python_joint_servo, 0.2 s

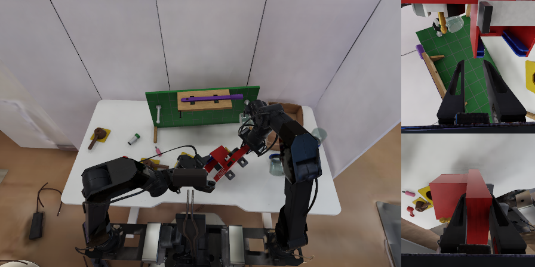R joints 17 114 -92 62 14 63, 313 -194 179, 3 24 -97, -71 -68 -19, 26. L joints -62 111 -42 -43 21 92, 266 -41 179, 71 -57 -41, -19 41 -89, 25. Camera -170 -31 992, 57 2 -82, 3 -100 0
right.servo_j([0.296, 1.989, -1.606, 1.074, 0.238, 1.097])
right.gripper.move(0.026)
left.servo_j([-1.078, 1.929, -0.727, -0.756, 0.359, 1.597])
left.gripper.move(0.025)

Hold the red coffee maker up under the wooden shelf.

right.servo_j([0.296, 1.995, -1.610, 1.080, 0.245, 1.100])
right.gripper.move(0.000)
left.servo_j([-1.117, 1.954, -0.672, -0.857, 0.363, 1.638])
left.gripper.move(0.024)
